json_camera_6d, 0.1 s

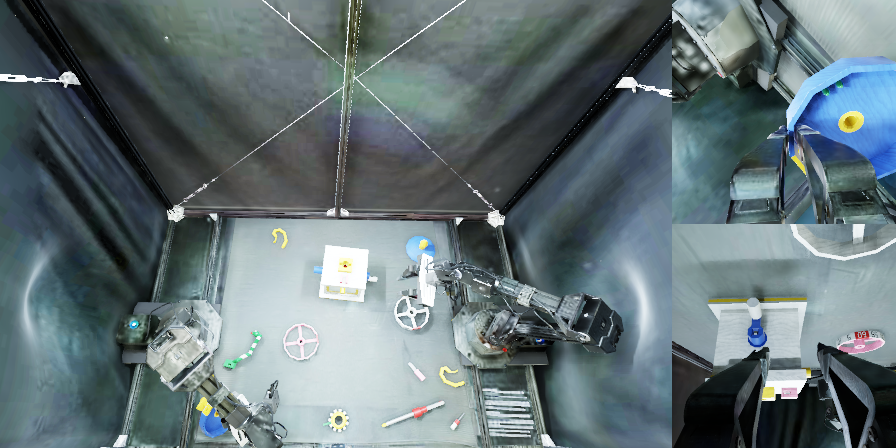R 200 191 1153, -58 31 75, -10 89 -44, 36. L -319 475 998, -75 -18 63, 11 91 39, 3. Camera 1236, 3 -46 -89
{"right": {"position": [0.200, 0.191, 1.153], "rotation": [0.806, 0.332, 0.491, -0.099, 0.892, -0.440], "gripper": 0.036}, "left": {"position": [-0.319, 0.475, 0.998], "rotation": [0.650, -0.365, 0.667, 0.112, 0.913, 0.392], "gripper": 0.003}}

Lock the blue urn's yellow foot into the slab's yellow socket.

{"right": {"position": [0.200, 0.191, 1.153], "rotation": [0.806, 0.332, 0.491, -0.100, 0.893, -0.440], "gripper": 0.036}, "left": {"position": [-0.287, 0.463, 0.982], "rotation": [0.618, -0.460, 0.637, 0.258, 0.885, 0.389], "gripper": 0.000}}
